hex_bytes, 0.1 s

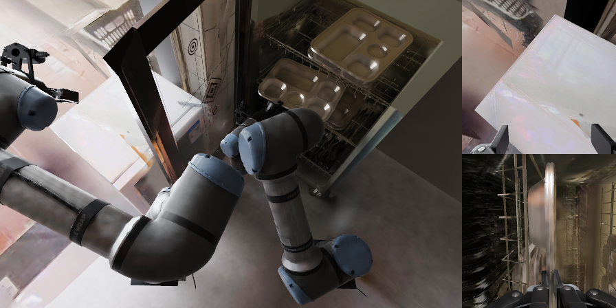R 201 905 708, 67 14 73, 9 -99 11, 9. L -479 624 503, 2 87 49, 100 0 -3, 88. Camera 994, 0 88 47, 100 0 0

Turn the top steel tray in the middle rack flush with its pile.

7728007F580288E7EBFE9800800800800800800000
